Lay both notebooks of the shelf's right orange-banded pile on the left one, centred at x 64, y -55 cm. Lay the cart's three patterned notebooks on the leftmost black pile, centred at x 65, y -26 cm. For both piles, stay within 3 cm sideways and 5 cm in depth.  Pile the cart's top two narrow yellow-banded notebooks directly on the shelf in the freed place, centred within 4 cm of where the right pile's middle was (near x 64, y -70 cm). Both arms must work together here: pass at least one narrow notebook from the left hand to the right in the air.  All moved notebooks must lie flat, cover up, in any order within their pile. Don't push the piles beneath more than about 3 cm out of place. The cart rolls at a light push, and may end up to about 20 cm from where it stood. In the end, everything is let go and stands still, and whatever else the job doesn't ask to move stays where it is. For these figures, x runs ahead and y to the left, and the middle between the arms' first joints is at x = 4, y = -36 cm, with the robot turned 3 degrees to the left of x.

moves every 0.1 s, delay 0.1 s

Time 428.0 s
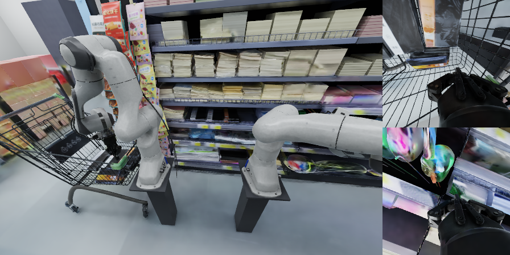C536 R711643452525541588407537509000e651577319 L367676407519592465593472476001e407515402

R511500473493506501499
R512500474494506501499
R513500474494506501499
R514501476495506501499
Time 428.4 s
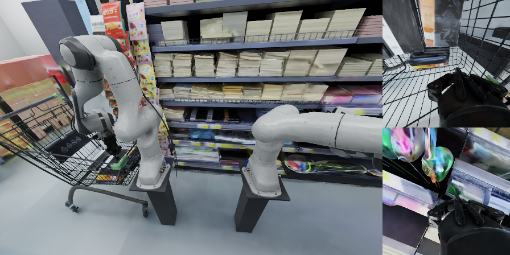C536 R709642449525543587408538508000e649574317 L367676407519592465593472476001e407515402

R516502478495506502499
R517503480496506502499
R517504482496506502499
R517504482496506502499
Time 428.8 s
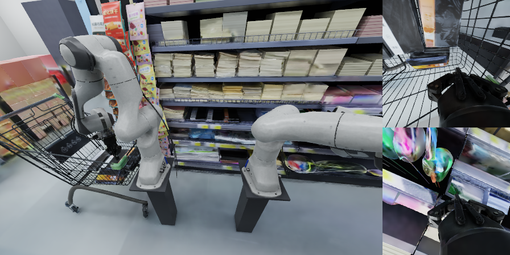C536 R709642449525544586408538508000e648572317 L367676407519592465593472476001e407515402

R517504482496506502499
R515503484497506502499
R512502488497504502499
R507502494
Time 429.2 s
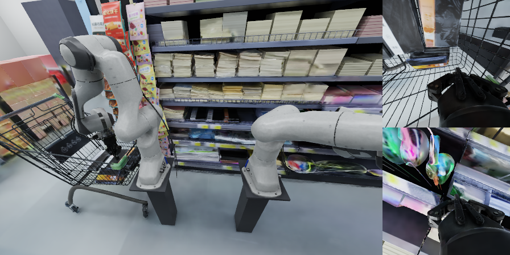C536 R712642444529546584408537511000e647570316 L367676407519592465593472476001e407515402

R503502499
R501502502
R500502503
R499502504
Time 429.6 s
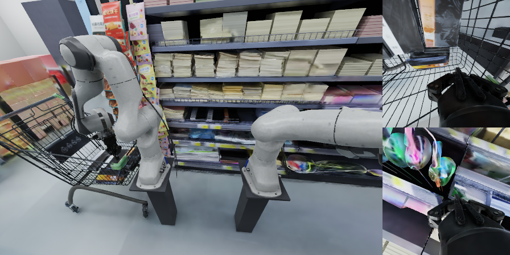C536 R713642443530548583408537512000e646568317 L367676407519592465593472476001e407515402

R500501504
R500500503
R501499502
hold
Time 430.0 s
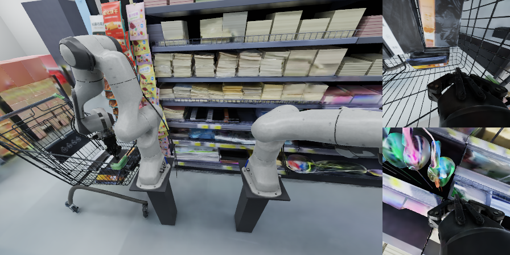C536 R713643444529548583408536512000e647568317 L367676407519592465593472476001e407515402

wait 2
Re499505497
R501497500501500500499e499504497
R503494500502501500499e498502497
R506490499502503501499e497500496
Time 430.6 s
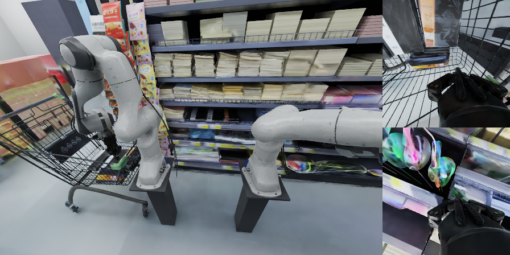C536 R714643444530548583408536512000e647568318 L367676407519592465593472476001e407515402

R509486499502504501499e496498496
R512481498502505501499e494495495
R516477497502507501499e492492495
R518474494501508501499e490488494
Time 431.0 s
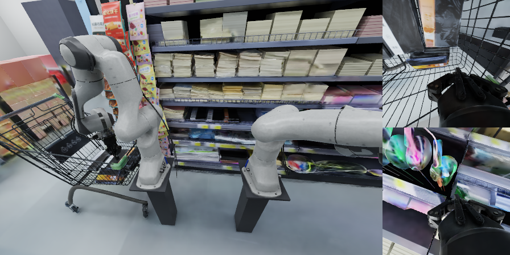C536 R717639445532546583407532518000e647567317 L367676407519592465593472476001e407515402

R519472492500510501499e488485493
R521472490499511502499e486482493
R520471489499512504499e485480493
R519471488499513505499e484477494
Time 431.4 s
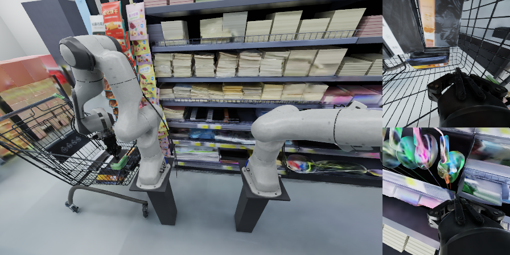C536 R726629443539544581408528529000e645564317 L367676407519592465593472476001e407515402

R516471487498513506499e482476494
R516471486498514507499e481474494
R515471485498515508499e480472495
R513473484498515509499e479471496
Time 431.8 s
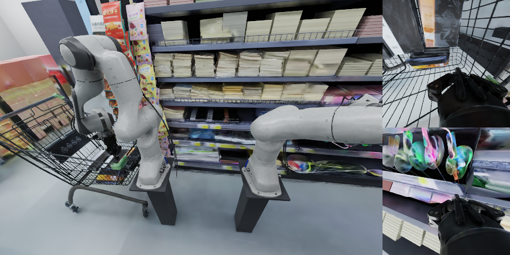C536 R733619441547545576412521542000e642559316 L367676407519592465593472476001e407515402

R511474483498515511499e478470497
R509475482499516512499e477469498
R506478482498515513499e475467499
R504481481497515514499e474467500
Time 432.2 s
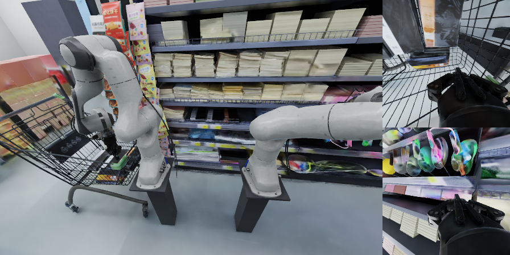C536 R739610437552548571417509555000e638553316 L367676407519592465593472476001e407515402

R501484481497516515499e473466502
R496487482496515516499e473466503
R492491482496514517499e472465505
R488494483497514518499e471465506
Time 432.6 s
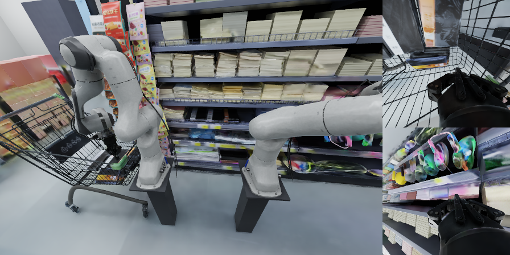C536 R742603434554555564426494567000e632545318 L367676407519592465593472476001e407515402

R484498483496513519499e471465508
R480503484495513520499e470466510
R475507485495512521499e470466511
R470511487495512522499e470467513
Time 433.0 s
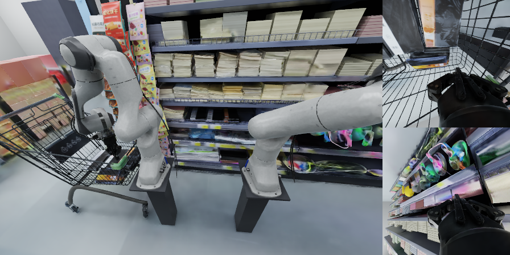C536 R740601431551563559437481575000e627538320 L367676407519592465593472476001e407515402

R466515489495511523499e470467515
R461518490495511524499e470468517
R457521492495510524499e471469519
R452524493495510525499e471470521
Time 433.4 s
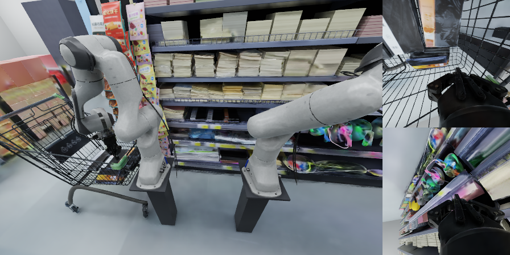C536 R732603431540574554453466581000e621531324 L367676407519592465593472476001e407515402

R448527495495509526499e472471523
R444529497495509527499e473472524
R440531499496508527499e474473526
R437532500496508528499e475475527
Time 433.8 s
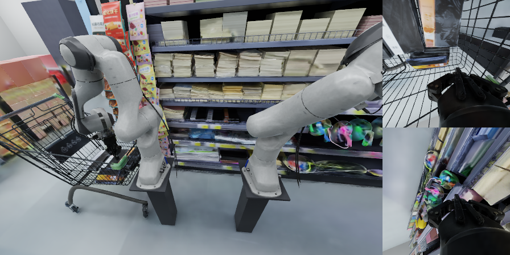C536 R719609432524582552473454585000e615524330 L367676407519592465593472476001e407515402

R434532502497508528499e476476529
R432532503497508529499e477478530
R430531505498508529499e479479531
R429530507499507530499e480481531
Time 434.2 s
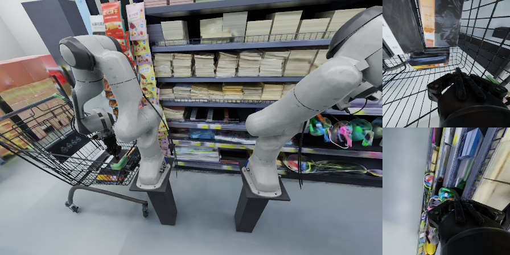C536 R699617437502585553499447585000e610517339 L367676407519592465593472476001e407515402

R429529509500507530499e482483532
R429527511501508530499e484485532
R430524513502508530499e485486532
R431522514502509529499e486488532
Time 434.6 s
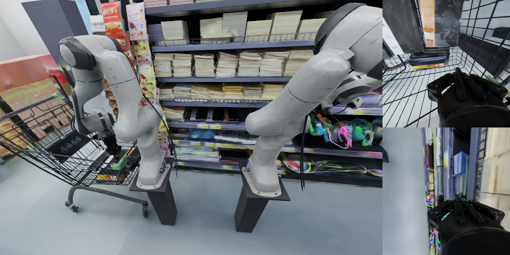C536 R683623443485580558521446581000e607513347 L367676407519592465593472476001e407515402

R434519516503509529499e488489532
R437517517504510529499e490491532
R440514518506510528499e492493531
R445512519507511528499e493494531
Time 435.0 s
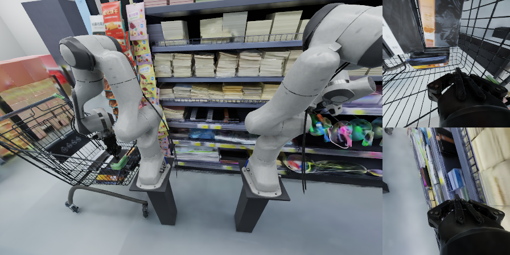C536 R666627450472570565546450574000e605511356 L367676407519592465593472476001e407515402

R449510519508512527499e495495530
R454508520508513526499e496496530
R460507520508513525499e497497529
R465505520509514524499e499499528
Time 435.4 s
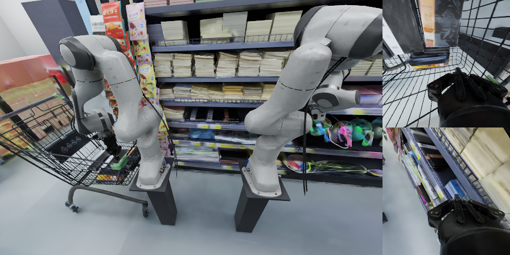C536 R655630458467556576568459560000e604509365 L367676407519592465593472476001e407515402

R470504519510515523499e500500527
R475504518510515521499e501501526
R480503516510516520499e502501525
R486503514510516519499e504502523
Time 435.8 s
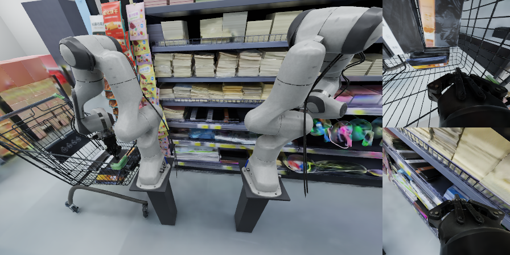C536 R650632466473541587587471540000e605509374 L367676407519592465593472476001e407515402

R490503512510517517499e505503522
R494503510510517516499e506503520
R497503508510517515499e506504519
R499503505510517513499e507504518
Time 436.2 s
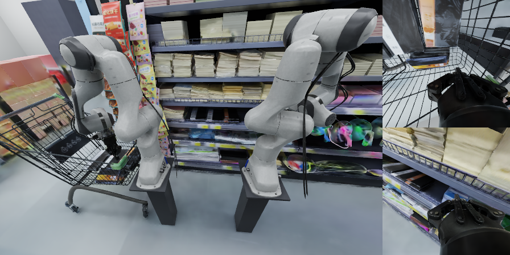C536 R650634469484532593595480523000e606510380 L367676407519592465593472476001e407515402

R502503503510516512499e507505517
R503504501509516511499e507505516
R504504500509515510499e507505515
R504504499508515508499e507505514
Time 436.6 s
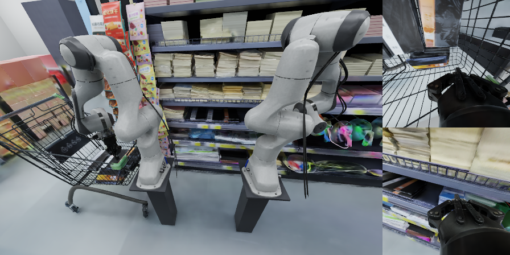C536 R654636470500525597599488503000e608512386 L367676407519592465593472476001e407515402

R505504496508514507499e508505512
R506504494507514506499e508504510
R506503493507513506499e508504508
R506502492507512505499e507504507
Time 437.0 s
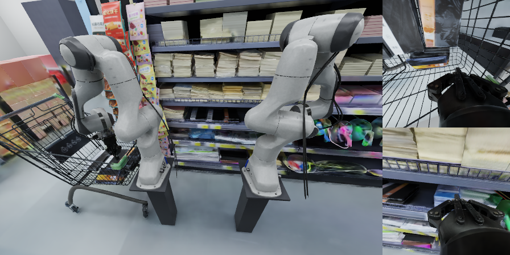C536 R659640469515521596599494485000e610513391 L367676407519592465593472476001e407515402

R504501492507511504499e507504506
R503500491506510504499e506503504
R502500492506508503499e505502503
R500498493505507502499e504502501
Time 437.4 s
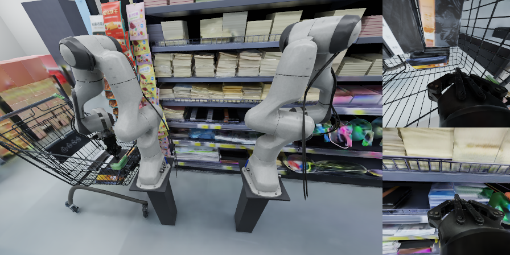C536 R662642467525520595597497475000e611515393 L367676407519592465593472476001e407515402

R499497494505506502499e504501500
R497496495505504502499e503500499
R495494496505502501499e502500498
R494493497505501501499e502499497
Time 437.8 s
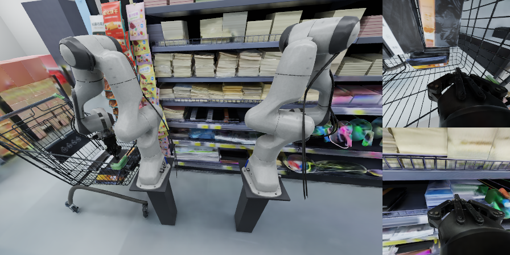C536 R664643466529520594596498471000e612515395 L367676407519592465593472476001e407515402

R493492498505501501499
R493492498505500501499
R492492498504500501499
R492492499504500501499
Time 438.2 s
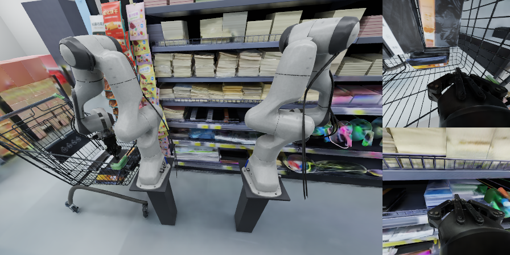C536 R664643466530518594595499470000e613515395 L367676407519592465593472476001e407515402

R493493499503500501499
R495494499
R497494499
R499495500
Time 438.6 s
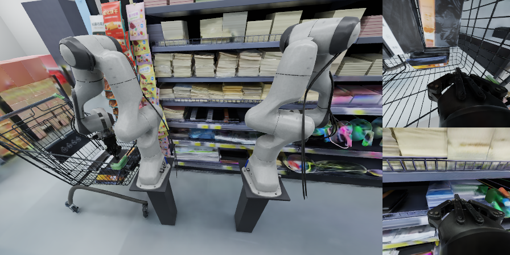C536 R662642465530517594595500470000e613515394 L367676407519592465593472476001e407515402

R499495500
R499497500
hold
hold
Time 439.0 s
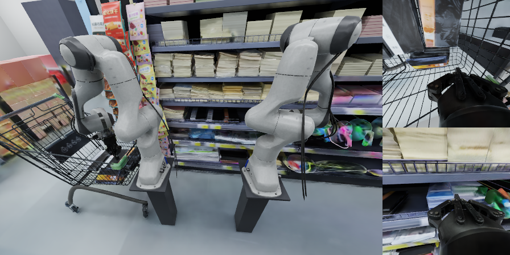C536 R662641465530516594595501470000e612515393 L367676407519592465593472476001e407515402

hold
hold
hold
hold
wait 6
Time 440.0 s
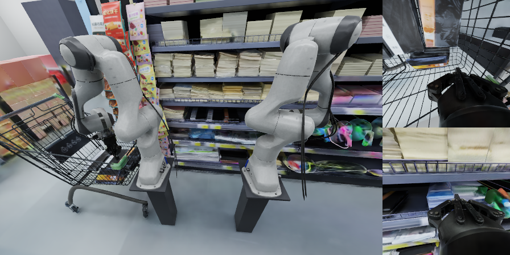C536 R662641465530516594595500470000e612515394 L367676407519592465593472476001e407515402

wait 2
R501503515502500499499
R502506530504500498499
R502507532504500498499
R502511541504500499499
R502513546504500499499
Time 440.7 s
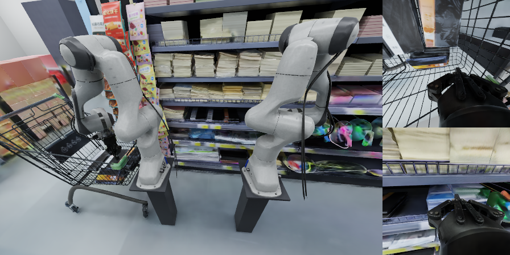C536 R662641472529514595595500470000e613516397 L367676407519592465593472476001e407515402

R502512539504500499499
R501511536503500500499
R502510533
R503508533
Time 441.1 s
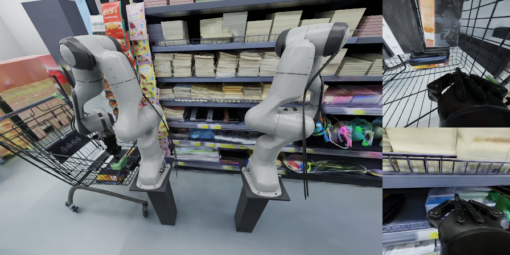C536 R663643482529512595596499471000e614520404 L367676407519592465593472476001e407515402

R503507534
R503508532e504511518
R503510530e505511516
R504510526500502502499
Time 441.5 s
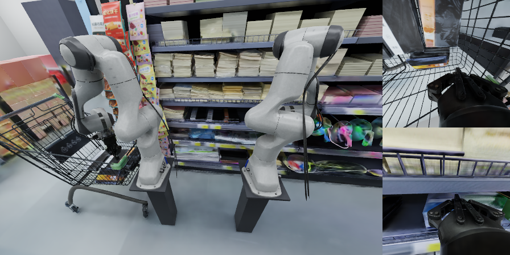C536 R663642490528510595596498472000e614521407 L367676407519592465593472476001e407515402

R506510522500502502499
R507510517500502502499
R508509514500502503499
R509509509501503503499
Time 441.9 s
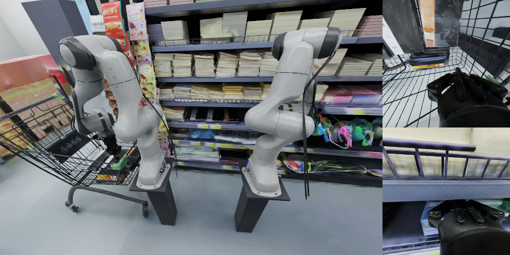C536 R665643494528511595596497472000e615522409 L367676407519592465593472476001e407515402

R509509506501503503499
R509509502501502503499e511506503
R508508500501502503499e512506501
R507508499501502503499
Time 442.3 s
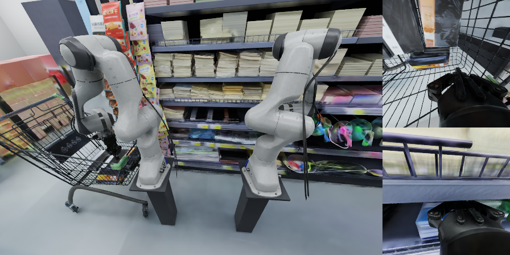C536 R668643494530510595595498470000e616523408 L367676407519592465593472476001e407515402

R505507498
R502507499
R504507497
R505507495
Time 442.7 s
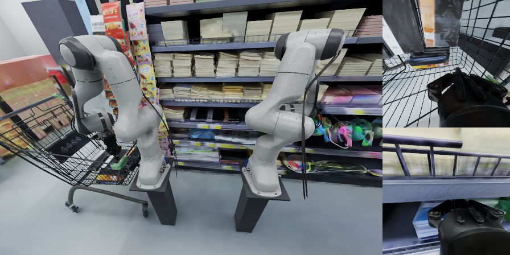C536 R668643493530510595595498470000e617523408 L367676407519592465593472476001e407515402

R507507493
R508507492
R509507490
R511508488
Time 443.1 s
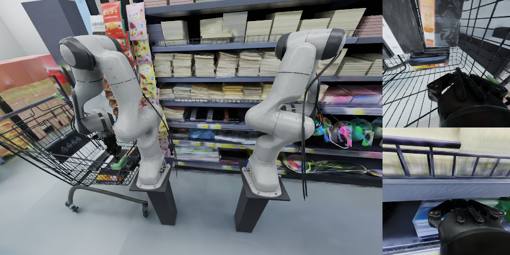C536 R668643493528510595596498472000e618523407 L367676407519592465593472476001e407515402

R512508487500502502499e512503497
R513508486500502503499e512503496
R514508485500503503499
R513509485500503503499
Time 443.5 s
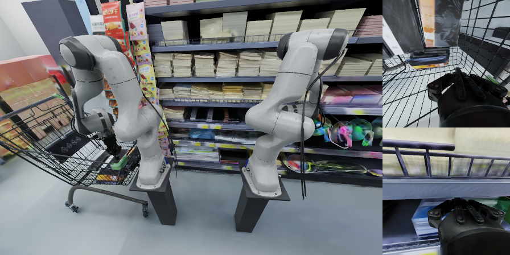C536 R670643491527510596596498473000e619523406 L367676407519592465593472476001e407515402

R512509486500503503499
R511510486500503503499
R511510485500503503499
R511510484500503503499
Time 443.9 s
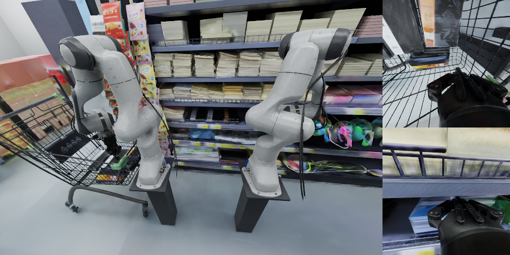C536 R673642489528510595596498472000e620523405 L367676407519592465593472476001e407515402

R510511484499503503499
R504511489499501503499
R499511493500501503499
R497510496500500503499
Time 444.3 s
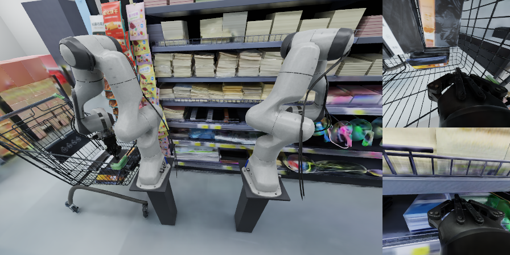C536 R675643486530510595595498470000e621523404 L367676407519592465593472476001e407515402

R496508499500500503499
R496506500
R496506500
R497505500
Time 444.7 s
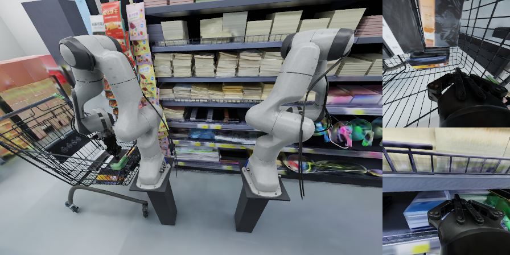C536 R675644485530511595595498470000e622523404 L367676407519592465593472476001e407515402

R497503501
R498501502
R498499502
R499498503
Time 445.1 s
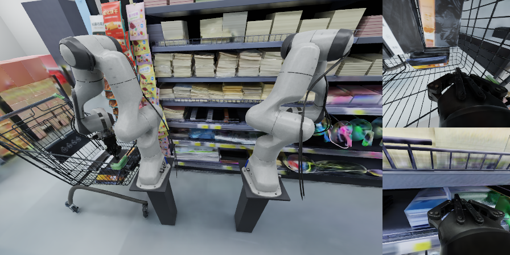C536 R674645485530512595595500470000e622523405 L367676407519592465593472476001e407515402

R499498502
R500498502
R501498501
hold
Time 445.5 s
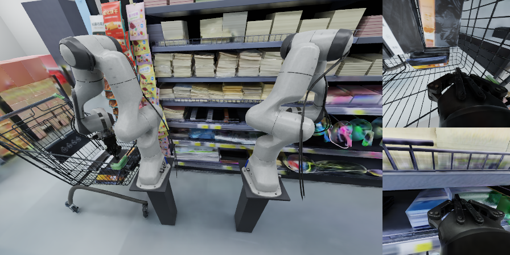C536 R674645486529511595595500470000e622523405 L367676407519592465593472476001e407515402

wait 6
R495500497
R490500494
R484500494
R480499495
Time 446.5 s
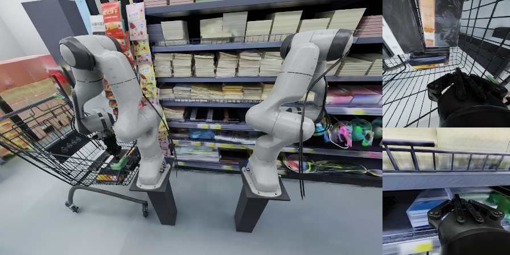C536 R673645485529511595596501471000e621523405 L367676407519592465593472476001e407515402

R480498501
R481496507
R486495514
R491494518
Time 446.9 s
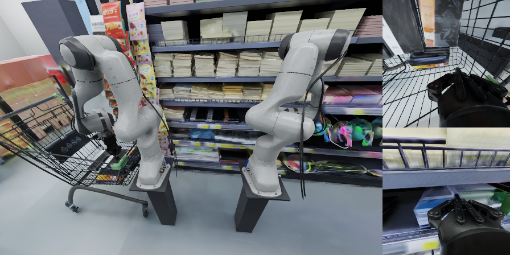C536 R668646487529511595595503470000e620523406 L367676407519592465593472476001e407515402

R496495518
R500496519499500497499
R503499517498500497499
R504503517497500498499
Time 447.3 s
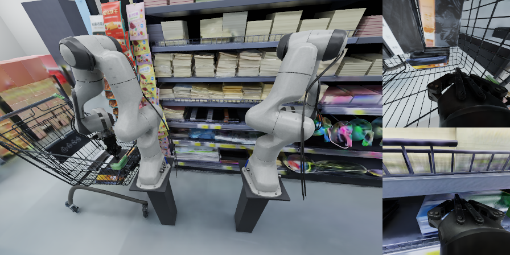C536 R667643492529508595596503471000e619524407 L367676407519592465593472476001e407515402

R506506513497501498499e507503500
R506507511496501498499e508503499
R508507506496501499499
R511507502496501498499
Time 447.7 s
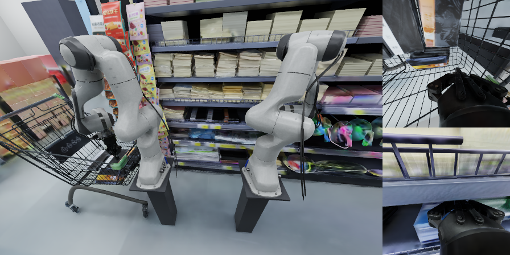C536 R668643495529508595596503471000e620524408 L367676407519592465593472476001e407515402

R511506499497501498499
R509506498497500498499
R508506498497500498499
R507505497497499498499
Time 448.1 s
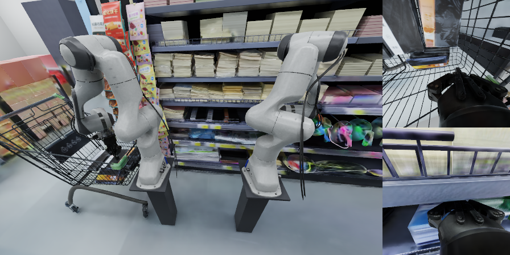C536 R671644495530509595595503469000e621525408 L367676407519592465593472476001e407515402

R507504497497499498499
R508504496497499498499
R510504495497499498499
R512504494497500498499
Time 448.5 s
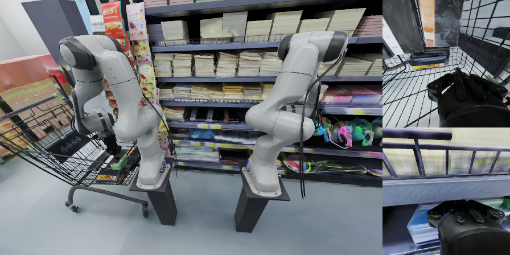C536 R671644495529509595595502470000e621525408 L367676407519592465593472476001e407515402

R513504493497500498499
R514504492497500498499e511500490
R514504491497501499499e512500489
R515504490497501499499
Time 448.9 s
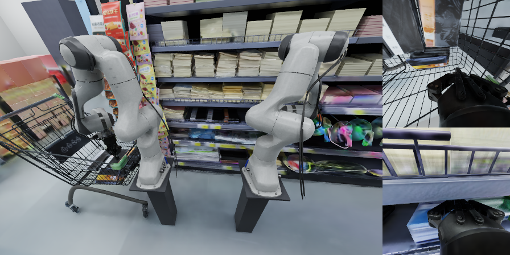C536 R671644494529508595596503471000e622525407 L367676407519592465593472476001e407515402

R515504490497501498499
R515504490497501498499
R514504490497501498499
R514504490497501498499
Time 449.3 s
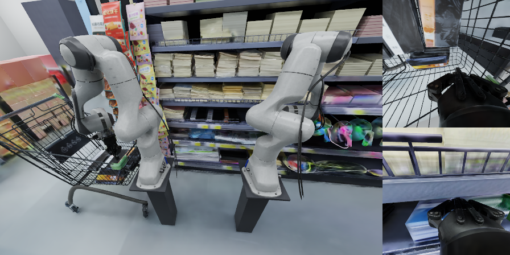C536 R672644493529509595596503471000e623525406 L367676407519592465593472476001e407515402

R514504490497501498499
R514504490497501498499
R514504489497501498499
R514504489497501498499
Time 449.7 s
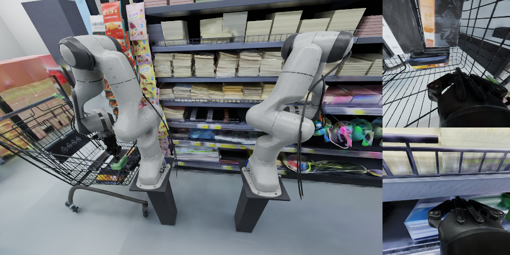C536 R673644492529509595596503471000e624525405 L367676407519592465593472476001e407515402

R515504488497501498499
R515503488497501498499
R515503487497501498499
R515503487497501498499
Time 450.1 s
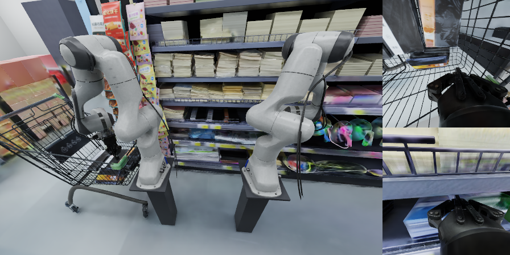C536 R674644491528509595596502471000e624525405 L367676407519592465593472476001e407515402

R515503487497501498499
R515503487497502498499
R514503488498502498499
R513502489498501499499
